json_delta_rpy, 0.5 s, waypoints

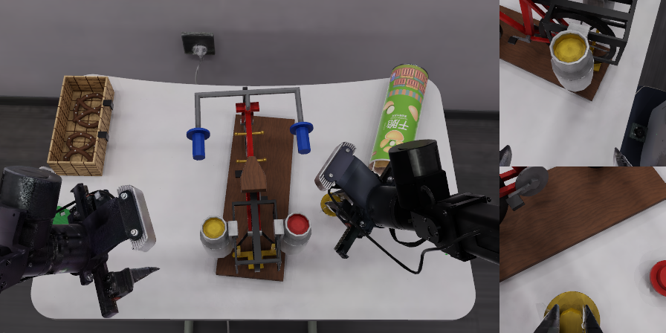R 305 -134 85, 37 53 -76, 83 -56 1, 16. L 204 141 178, 24 -65 -72, -94 -33 -2, 66. Camera 2 0 866, 42 0 -91, 0 -100 0

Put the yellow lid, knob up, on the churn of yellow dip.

{"right": {"position": {"x": -4.6, "y": 20.5, "z": 135.5}, "rotation": {"roll": -2.7, "pitch": 2.5, "yaw": -0.4}, "grip": 0.00}, "left": {"position": {"x": -18.5, "y": 25.2, "z": 3.2}, "rotation": {"roll": 0.5, "pitch": 0.9, "yaw": -1.1}, "grip": 0.76}}
